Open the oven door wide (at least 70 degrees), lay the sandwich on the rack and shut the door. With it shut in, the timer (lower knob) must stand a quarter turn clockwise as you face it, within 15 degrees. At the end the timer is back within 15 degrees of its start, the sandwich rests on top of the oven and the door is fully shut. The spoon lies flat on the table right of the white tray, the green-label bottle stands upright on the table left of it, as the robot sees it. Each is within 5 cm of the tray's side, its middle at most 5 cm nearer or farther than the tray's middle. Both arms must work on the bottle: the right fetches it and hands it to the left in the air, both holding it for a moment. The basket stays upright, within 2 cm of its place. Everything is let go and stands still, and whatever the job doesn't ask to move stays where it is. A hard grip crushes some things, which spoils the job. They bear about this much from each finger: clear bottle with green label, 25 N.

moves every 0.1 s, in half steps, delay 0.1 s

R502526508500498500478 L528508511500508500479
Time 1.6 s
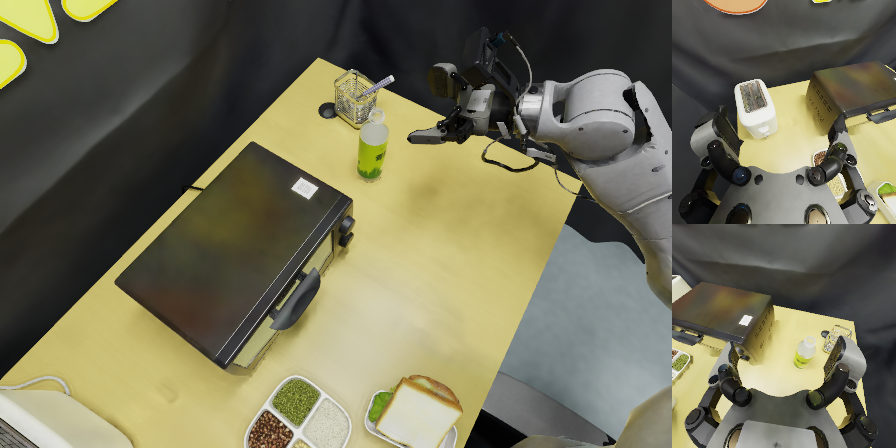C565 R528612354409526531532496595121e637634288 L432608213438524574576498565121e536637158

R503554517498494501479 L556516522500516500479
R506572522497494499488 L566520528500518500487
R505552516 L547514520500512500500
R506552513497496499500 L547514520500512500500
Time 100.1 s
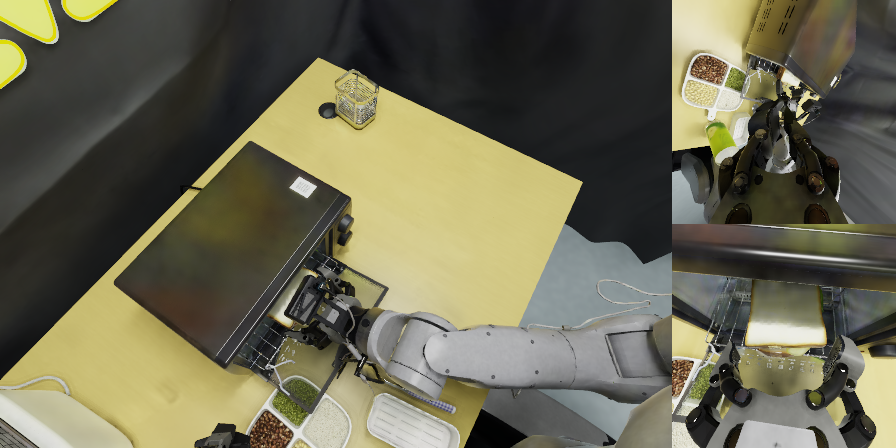C565 R480667290423548543547495588119e608642262 L468623241493574566492433574000e487563122

R486508511
R487506510
R487506510
R489506509
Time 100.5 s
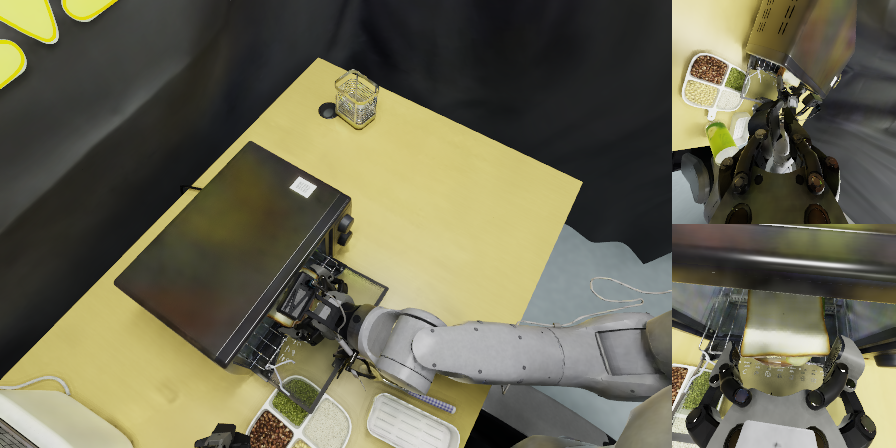C565 R477669291423548543547495588119e605642262 L467623241493574566492433574000e487563122

R489508509
R492506507
R498502504
hold
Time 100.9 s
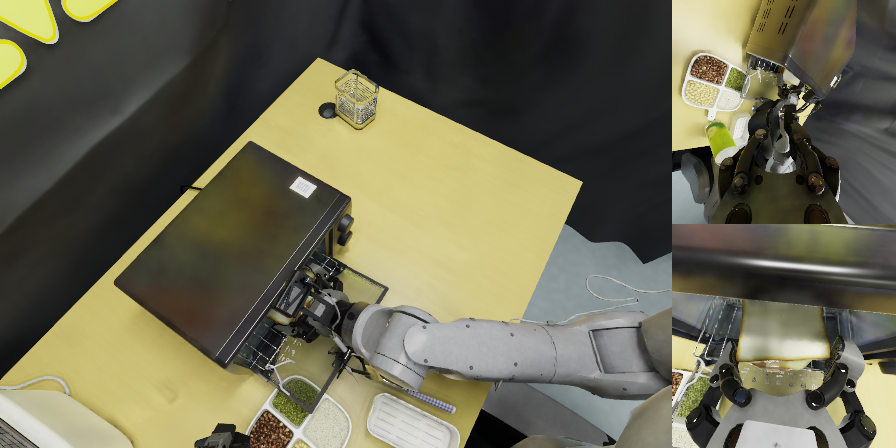C565 R476670292424548543547495588119e603642263 L467623241493574566492433574000e487563122

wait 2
R501500502498500501491
R501500502498500501491
R501500502500500500482
R500500500500500500482
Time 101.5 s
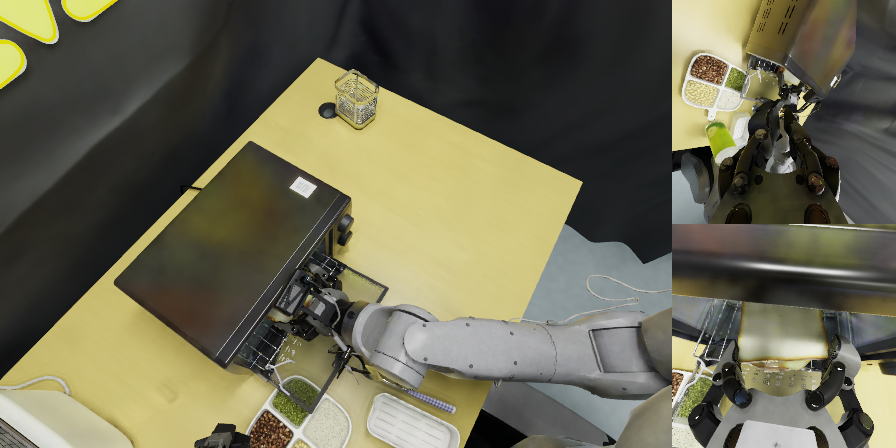C565 R476670293423548543547496588111e603642263 L467623241493574566492433574000e487563122

R500500500500500500482
R500500500500500500482
R500500500500500500491
R500500500500500500491
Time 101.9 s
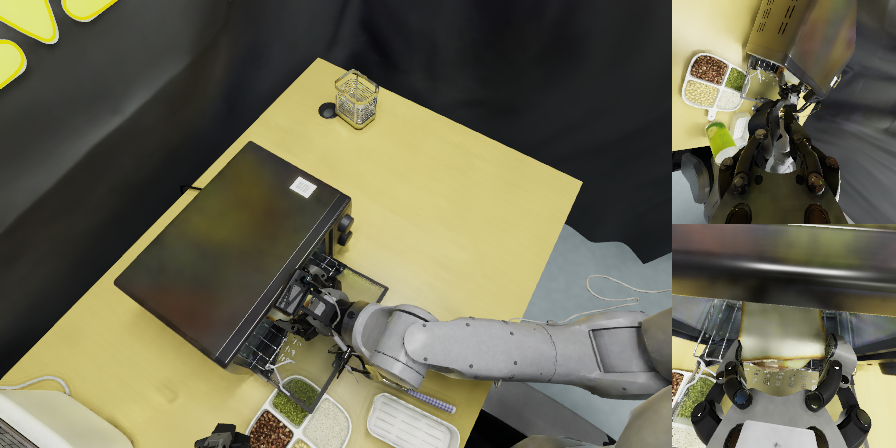C565 R476670293423548543547496588106e604642263 L467623241493574566492433574000e487563122

R522486487501496502491
R546472475502490503490
R543476474501490502490
R549488473500490500490
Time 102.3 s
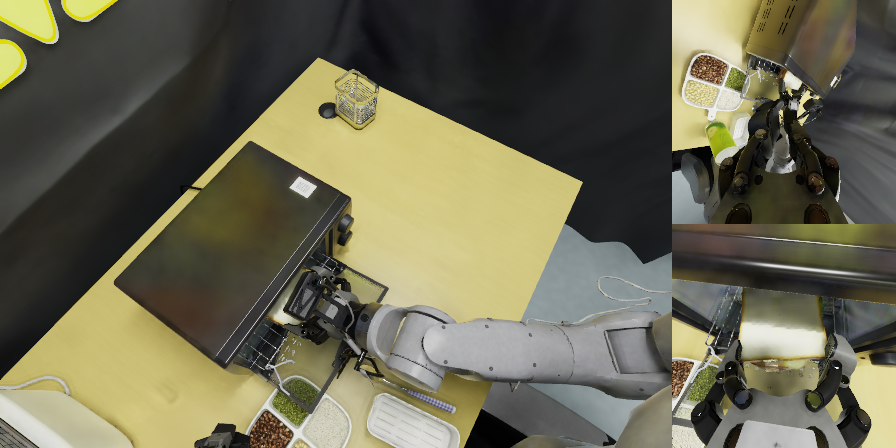C565 R481666290421547540543496590106e610642263 L467623241493574566492433574000e487563122

R558490468500484500490
R567496464500482500490
R545500478502490499490
R544490476502490499490
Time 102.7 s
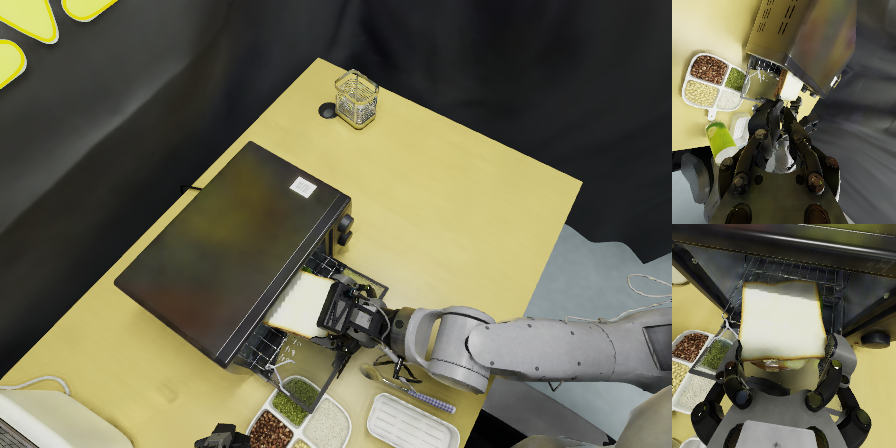C565 R491664284417546532535496594106e623641265 L467623241493574566492433574000e487563122

R551474469500484500490
R559472467500484500490
R540440481500490504490
R519406489501496506490
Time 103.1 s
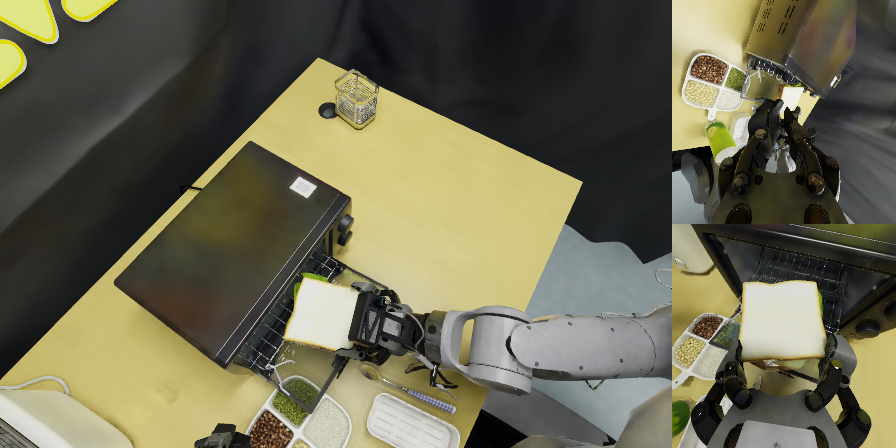C565 R501658279415546525526496597106e633639267 L467623241493574566492433574000e487563122

R504382495503498510490
R499380494502498511490
R496426498501500509490
R496472498
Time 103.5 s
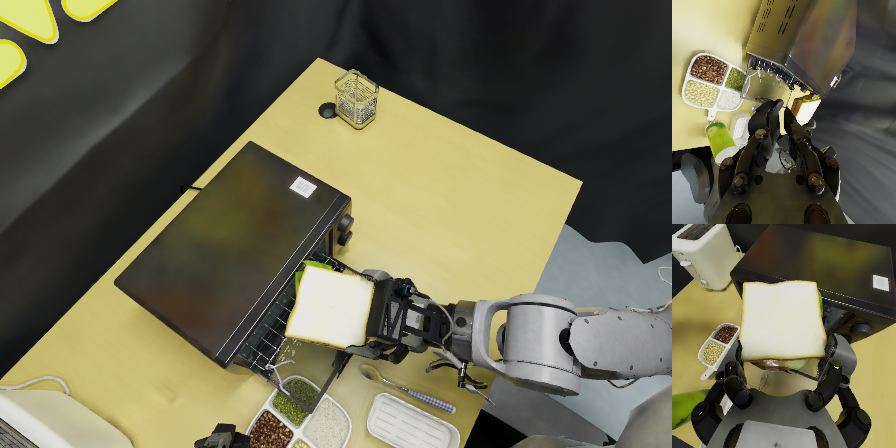C565 R503638278412541524525496597106e633639267 L467623241493574566492433574000e487563122

hold
hold
R479486515501504497490
R459470532503506493490
R456464531502506496490
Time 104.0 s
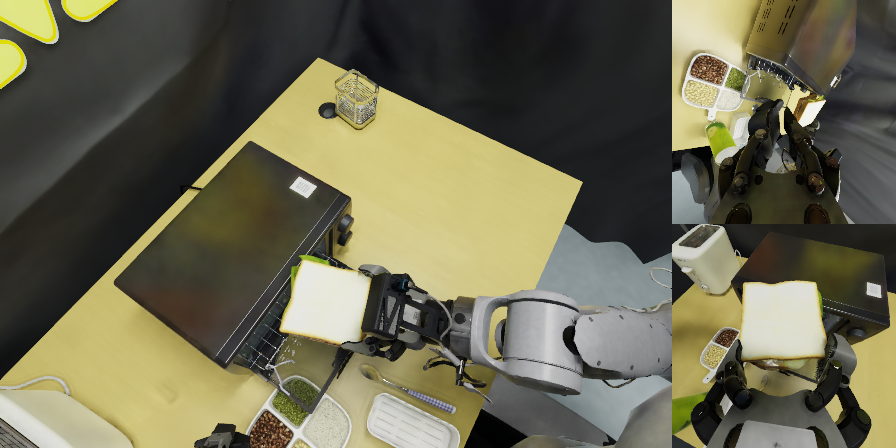C565 R500635280413543526526495596106e628640267 L467623241493574566492433574000e487563122

R449476535
R442494540501502497490
R444498543
R441496542499500498490
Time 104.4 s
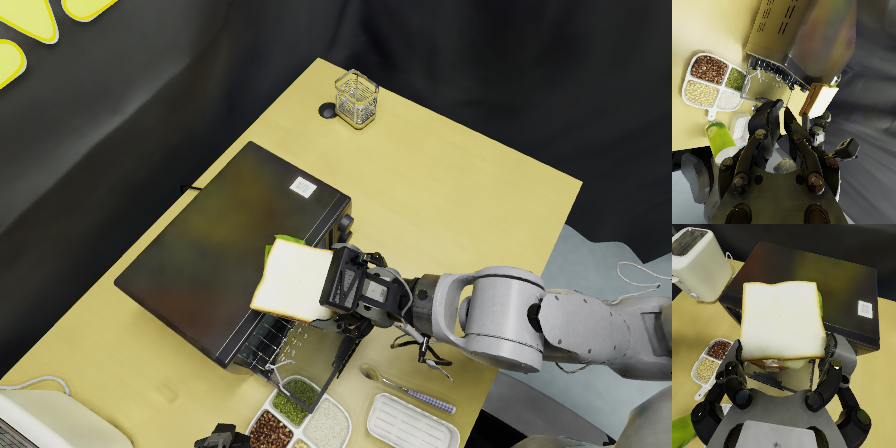C565 R490633287415545528528493596106e613642269 L467623241493574566492433574000e487563122

R439500542498500497490
R444498543500502496490
R447498537
R452500533499500498490
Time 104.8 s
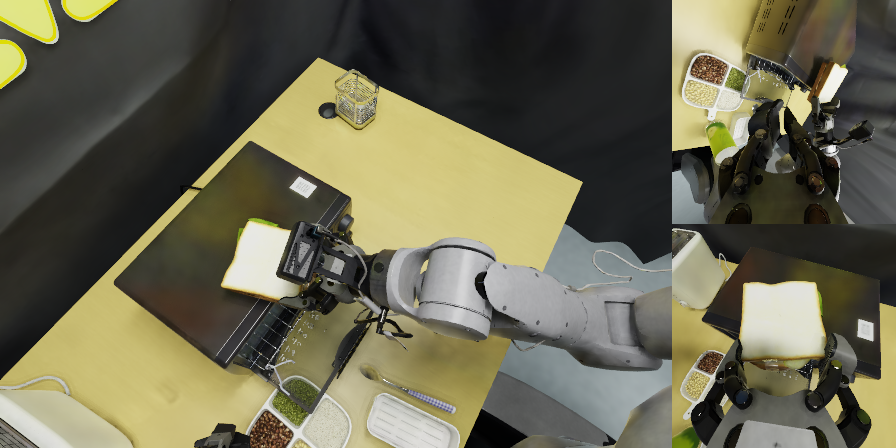C565 R479633294416547527528493596106e601641273 L467623241493574566492433574000e487563122

R461502528
R468500524501502497490
R475500517
R483504510
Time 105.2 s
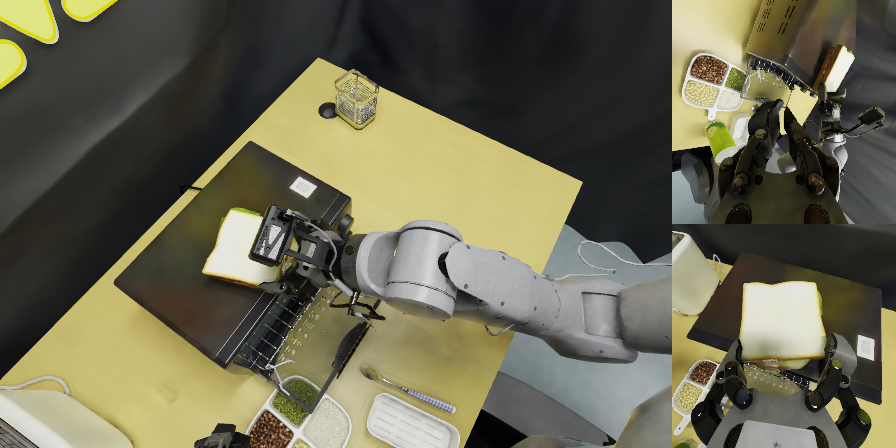C565 R471634299417549528528493596106e594640275 L467623241493574566492433574000e487563122

R491510508
R494514506
R494514506
R494514506
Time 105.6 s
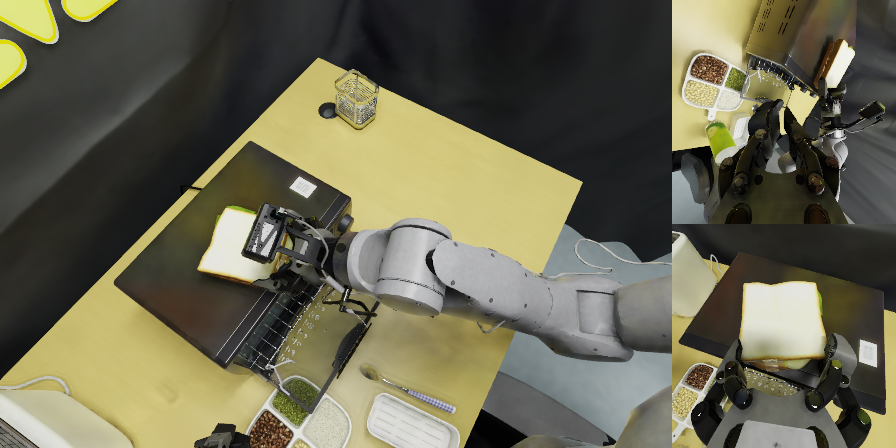C565 R469636301417549528528493596106e592639275 L467623241493574566492433574000e487563122

R494514506
R494512506
R498506504
hold
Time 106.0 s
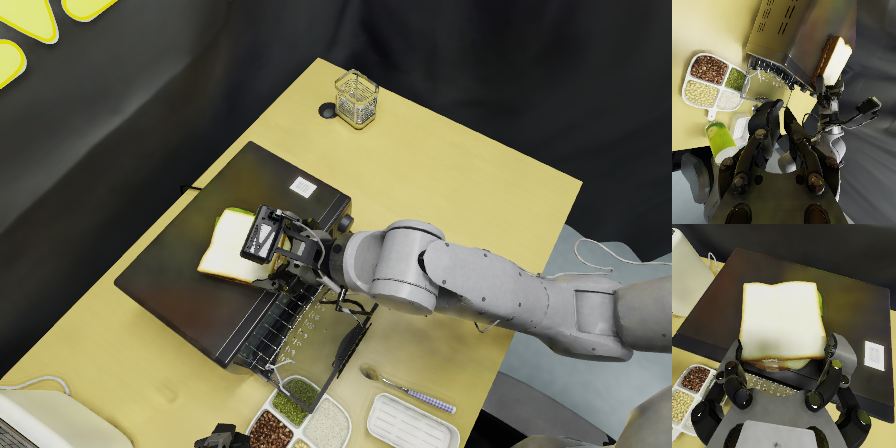C565 R468638301417549528528493596106e592639275 L467623241493574566492433574000e487563122

hold
hold
R499500503499500498516
R498500501500500500516
R498500501500500500511
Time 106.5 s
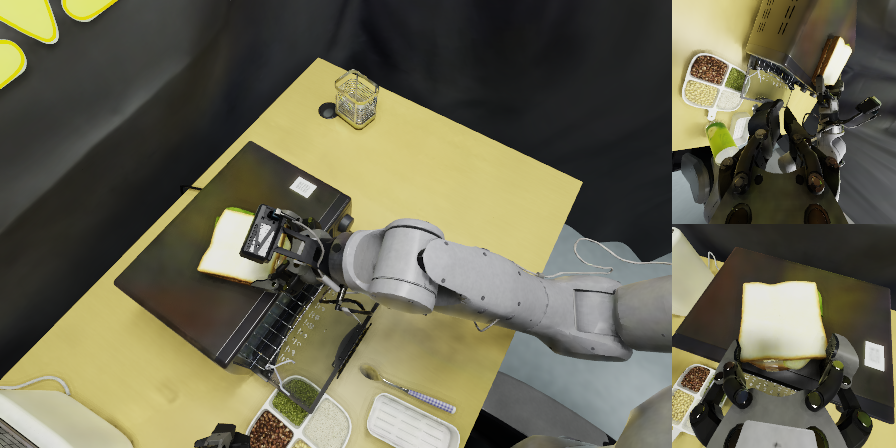C565 R468638302417549528528493596114e592639276 L467623241493574566492433574000e487563122

hold
hold
hold
hold
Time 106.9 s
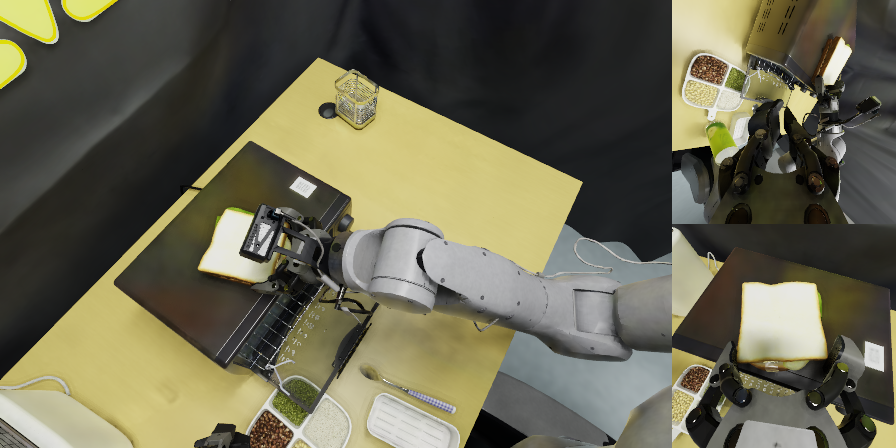C565 R468638302417549528528493596119e593639276 L467623241493574566492433574000e487563122

R525484492
R551470483498498501500
R557466482
R542480489498500501500
R535496493493500504500
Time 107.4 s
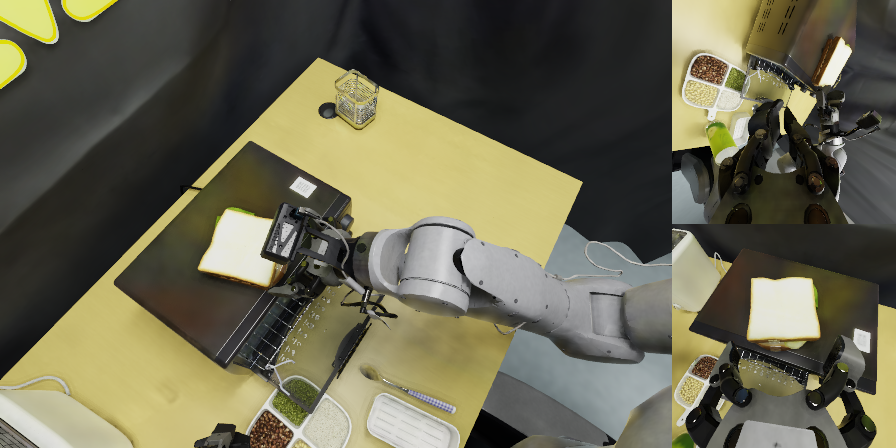C565 R476633299417549526527494596119e598640275 L467623241493574566492433574000e487563122

R536508494491498505500
R536514497492500502500
R531512497494500501500
R524508497495500503500
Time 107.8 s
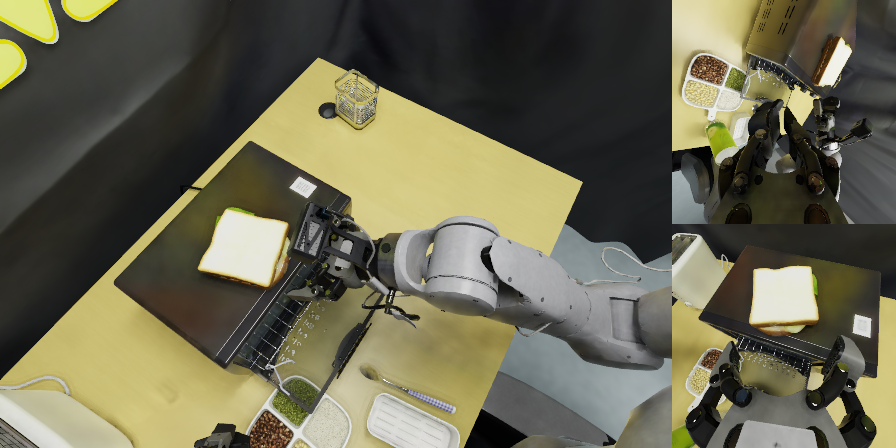C565 R483634297415548523526500596119e604642273 L467623241493574566492433574000e487563122

R521506499497500502500
R518506499496498500500
R515504498
R514504501497500502500
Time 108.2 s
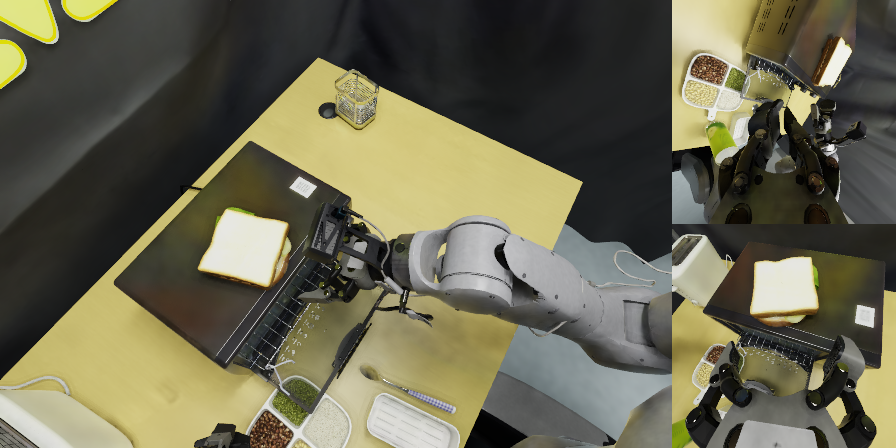C565 R487635297415548521525504597119e609642272 L467623241493574566492433574000e487563122

R515504498
R512504500
R504502500
hold
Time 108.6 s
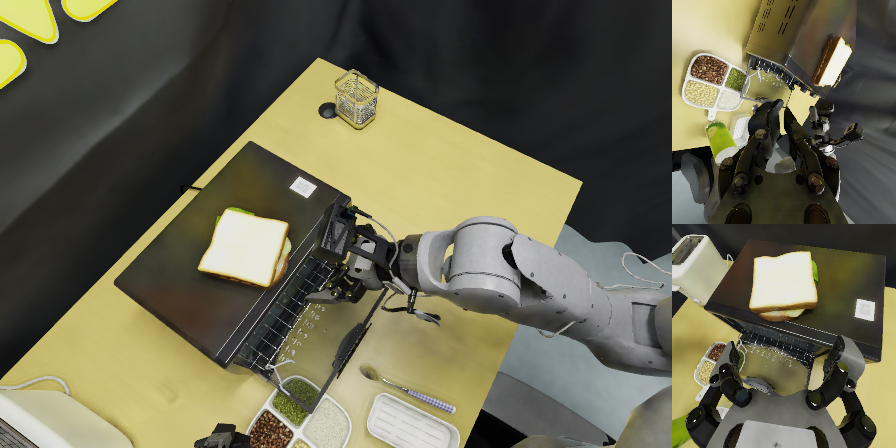C565 R489636297414548520525505597119e612642271 L467623241493574566492433574000e487563122

hold
hold
R527516498490498506460
R551530492480496510460
R568546496481498507460
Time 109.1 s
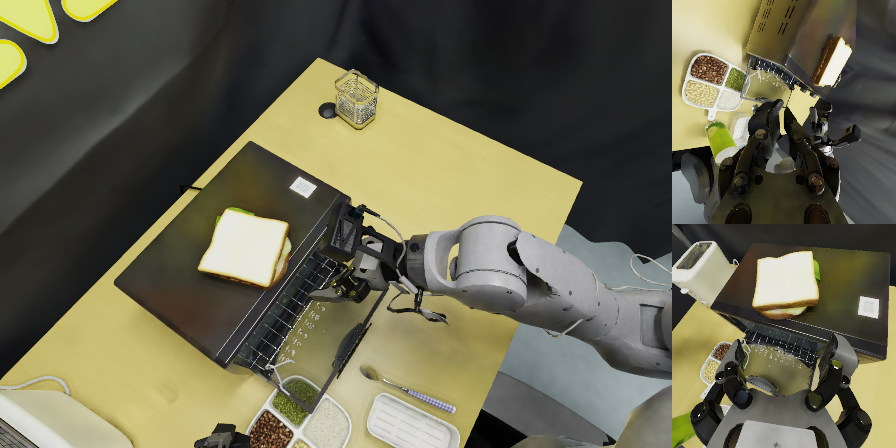C565 R492637296412545516523511597097e616642270 L467623241493574566492433574000e487563122

R547532497488498503460
R547534497488498503460
R555532495482496509460
R567546495478498506460
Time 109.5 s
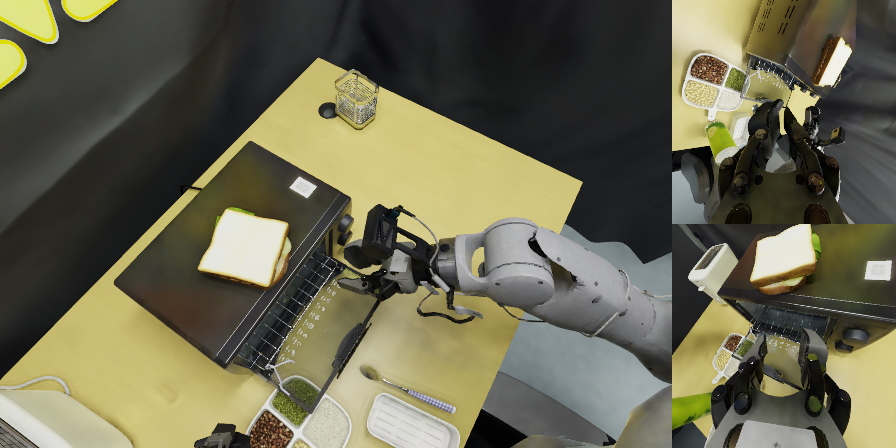C565 R502642294409541508519524595038e630639265 L467623241493574566492433574000e487563122

R548534499488500503469
R547534497488498503487
R554534493481496507500
R565548496478498506500
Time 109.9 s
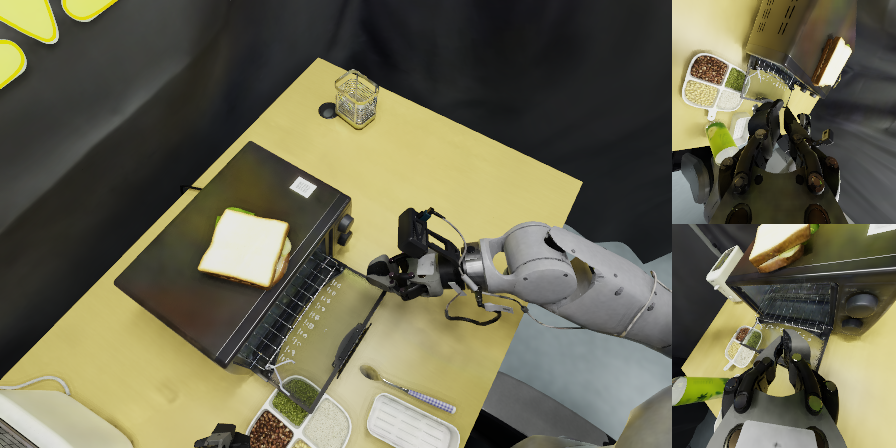C565 R512648293407536501515537592000e642635261 L467623241493574566492433574000e487563122

R546536498485500502500
R546538498484500500500
R552538494477498505500
R556548499478500502500
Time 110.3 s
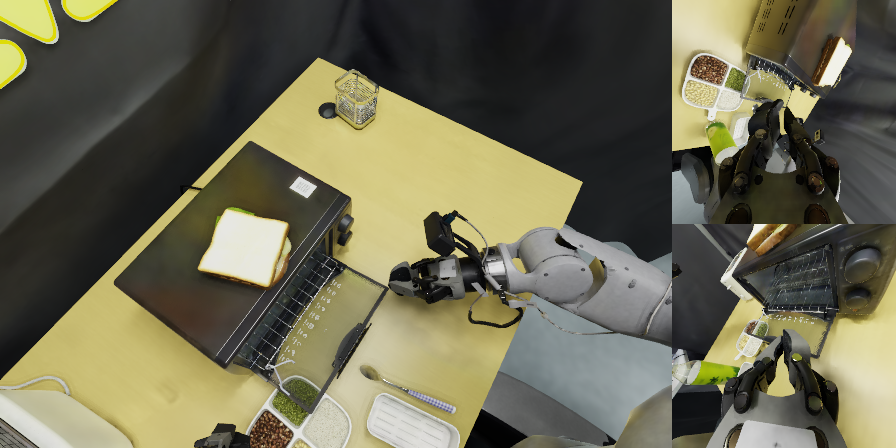C565 R522654292405531494511550586000e651629258 L467623241493574566492433574000e487563122

R553550498472502500500
R552554497464504498500
R542554500464506494500
R529550501464506491500
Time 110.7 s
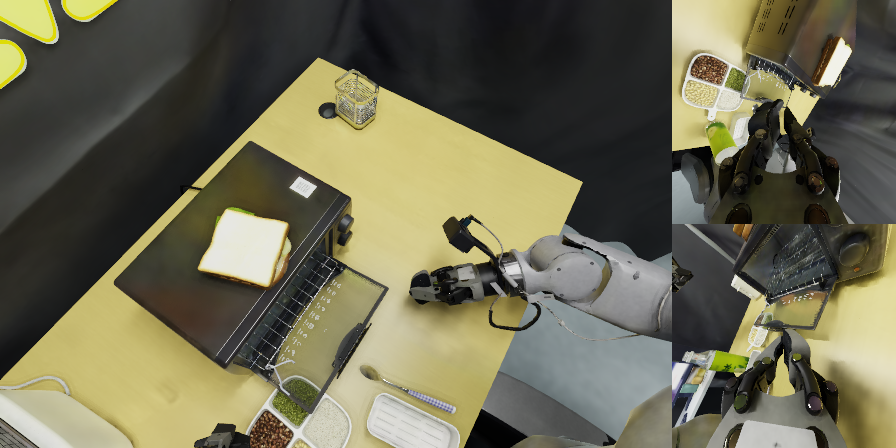C565 R532663291404528489512569572000e656626257 L467623241493574566492433574000e487563122

R514542503465508488500
R503538505467510487500
R492528507467510487500
R489528504466510486500
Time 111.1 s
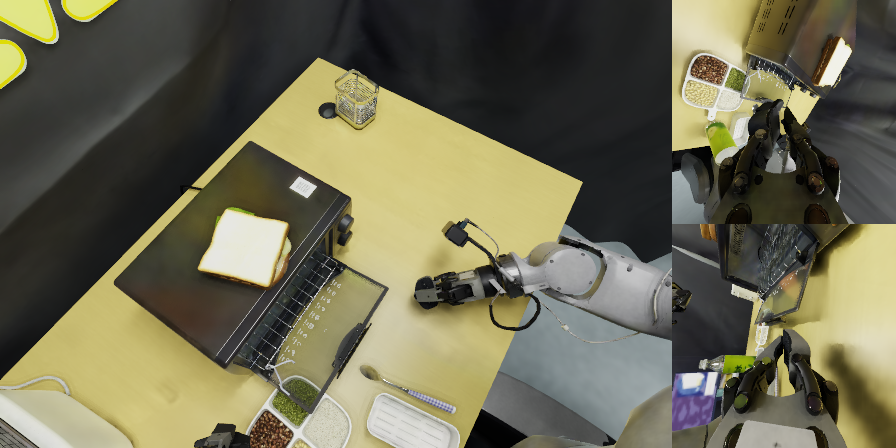C565 R534672292406533488522583550000e655626257 L467623241493574566492433574000e487563122

R488526503467510487500
R489528502467510487500
R488528503467510487500
R488526503467508487500
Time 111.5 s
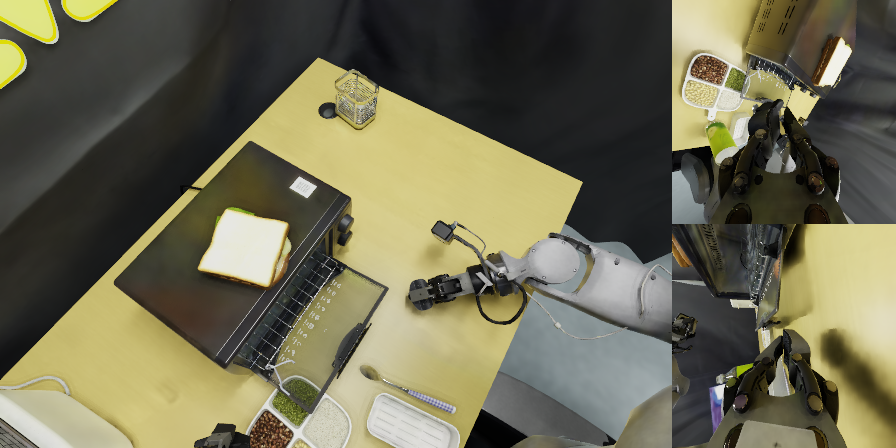C565 R533678293409539486535590526000e651629258 L467623241493574566492433574000e487563122

R464524498475506489500
R440524494484506493500
R426514486490502499500
R425508484
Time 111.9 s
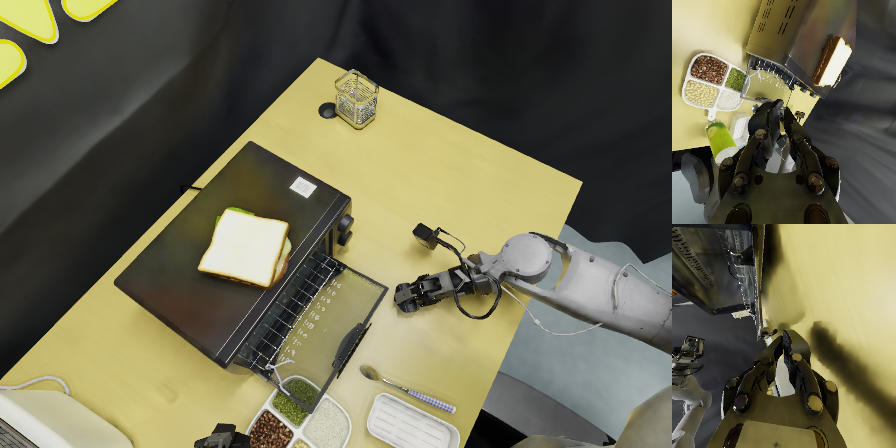C565 R525683293411543483542590509000e644634260 L467623241493574566492433574000e487563122

R450502491
R465454500501510497500e481506476
R464410510501522495500e485500460
R450384521503530498500
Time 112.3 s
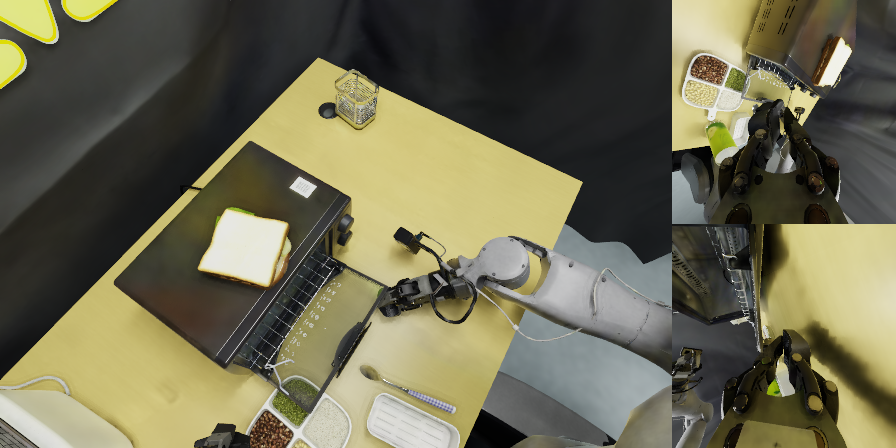C565 R517681292413547487547588506000e637637258 L467623241493574566492433574000e487563122

R450394526502534496500
R440406532501536495500
R428412539500536496500
R428430536500524500500
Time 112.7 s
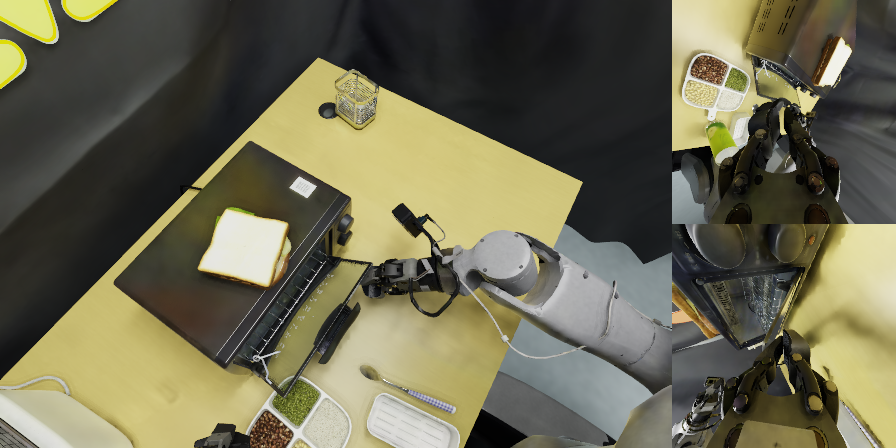C565 R507664299417554511554584494000e628638252 L467623241492574566492433574000e487563122

R439450527499512503500
R455472522500508500500
R465478519500506500500e449502496
R472484512500504500500e458500493
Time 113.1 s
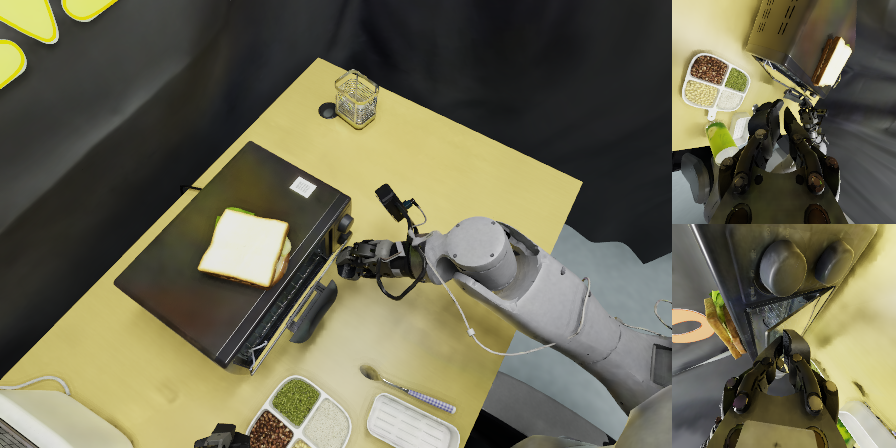C565 R497656305419555519554584488000e614641252 L467623241492574566492433574000e487563122

R478488511
R481494511
R483496510
R486496508
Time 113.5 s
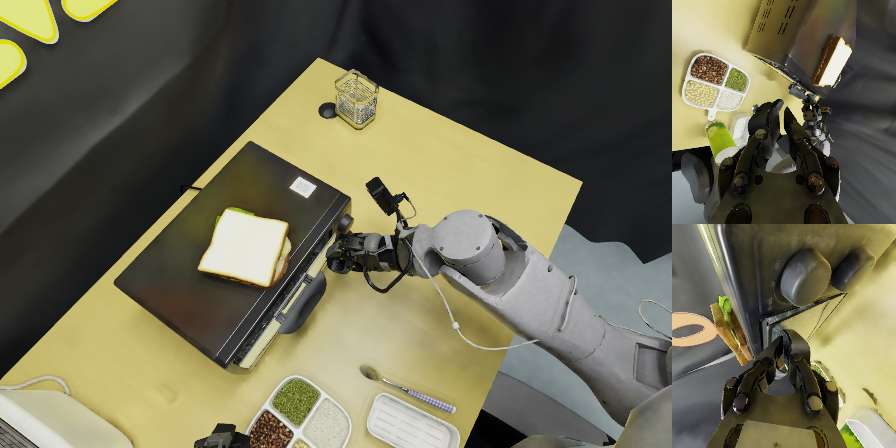C565 R493654308419555520553584487000e608641253 L467623241492574566492433574000e487563122

R486496508
R486498508
R488498507
R493498504
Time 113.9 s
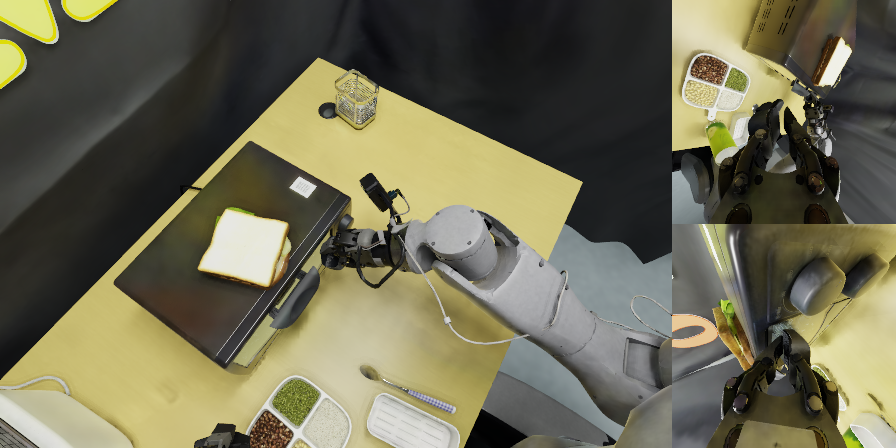C565 R491654309419555520553584487000e606641254 L467623241492574566492433574000e487563122

R495498503e490498492
R497496502e492498491
R497496502
R497496502
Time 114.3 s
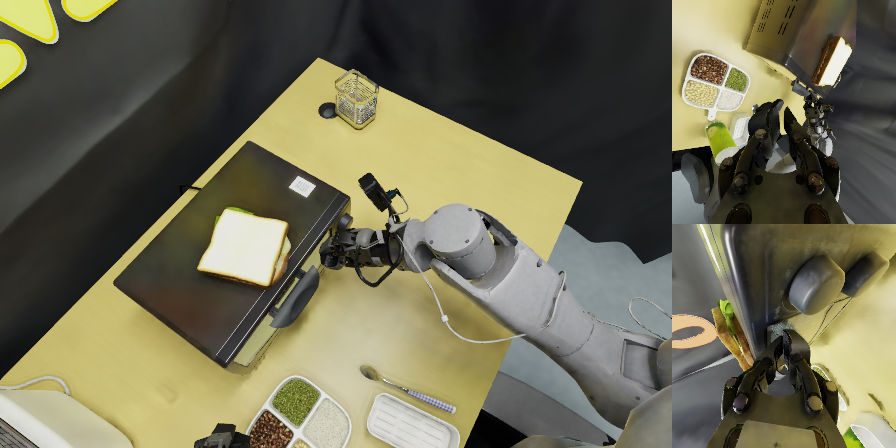C565 R491654309419555520554583487000e605641253 L467623241492574566492433574000e487563122

R497496502
R497496502
R497496502
R497496502
R497496502
R497496502
R497496502
R497496502
R532474502501500502540
R567452502501500502540
R561460512502502499540
R536478518502502499540
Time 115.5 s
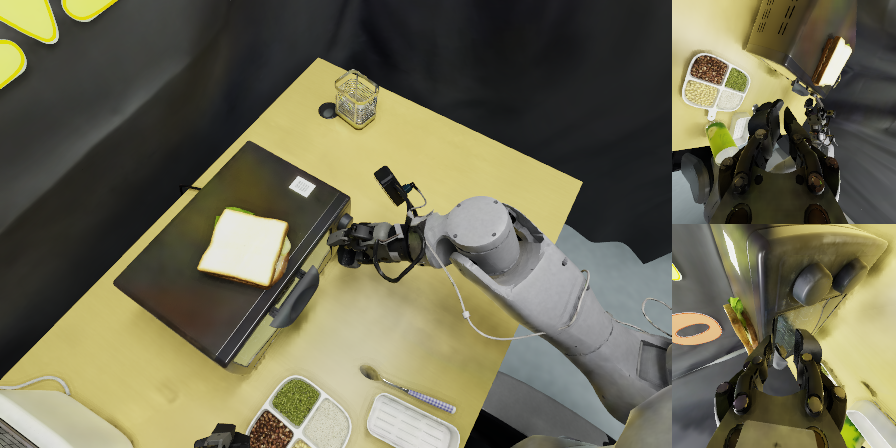C565 R498648310419555520553584487036e609641253 L467623241492574566492433574000e487563122

R522486517500500500527e501500497
R518490515500500500512e495498491
R514490512
R512490509
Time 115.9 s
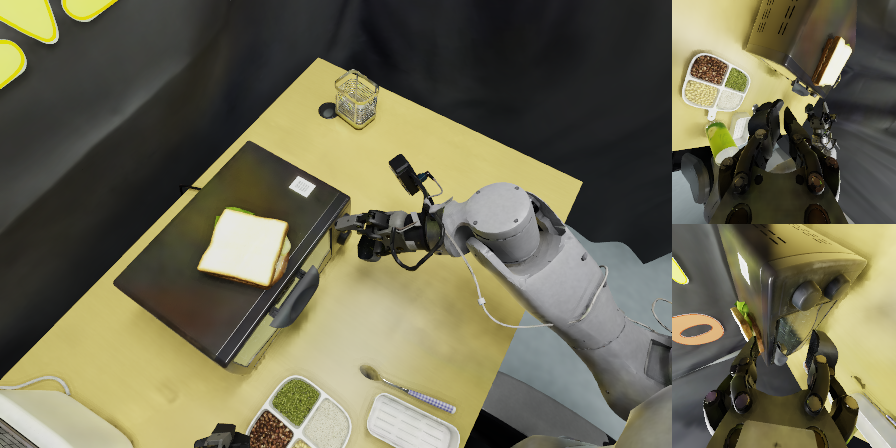C565 R503645313419555520553584487069e611641254 L467623241492574566492433574000e487563122

R512492509
R512494509e493498492
R511494510e488498488
R506492506
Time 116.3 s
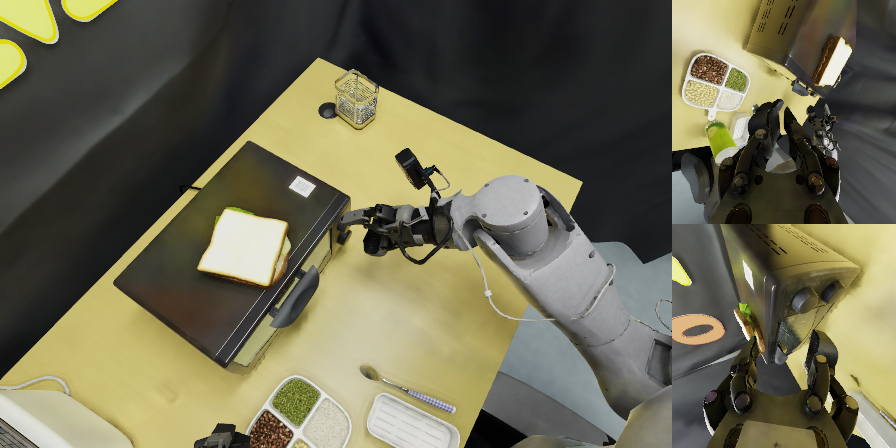C565 R505644315419555520554584488069e611641254 L467623241492574566492433574000e487563122

R502494503
hold
hold
hold
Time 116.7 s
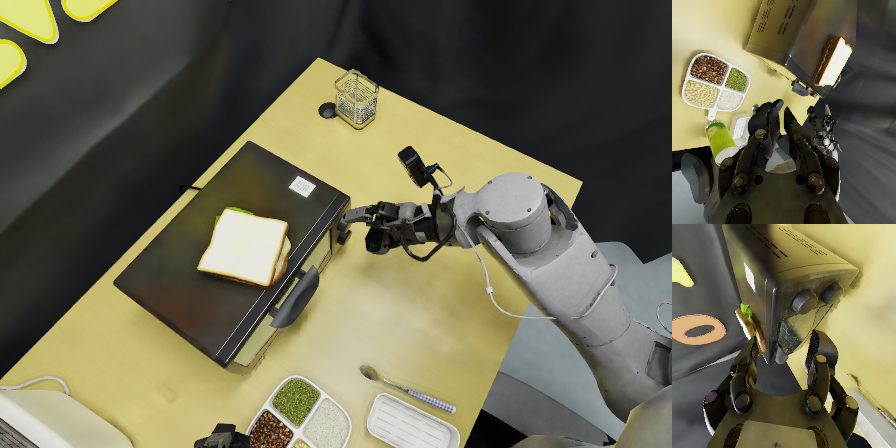C565 R506643315419555521553584487069e610641253 L467623241492574566492433574000e487563122

hold
hold
hold
hold
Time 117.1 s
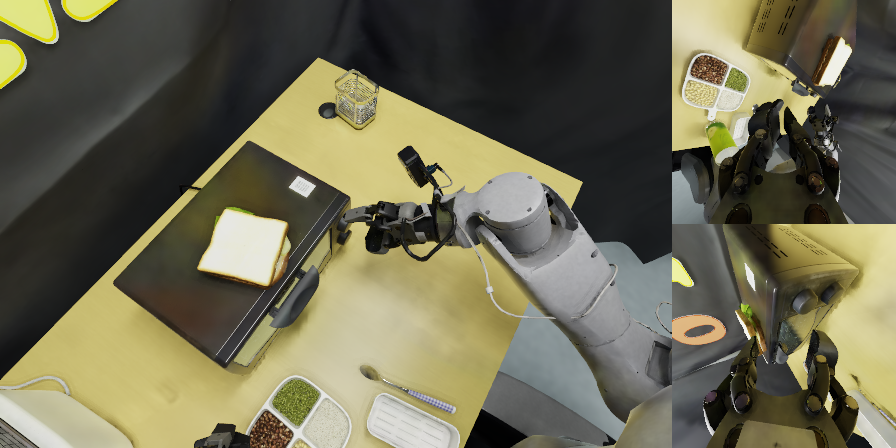C565 R506643315419555521553584487069e610641253 L467623241492574566492433574000e487563122

hold
hold
hold
hold
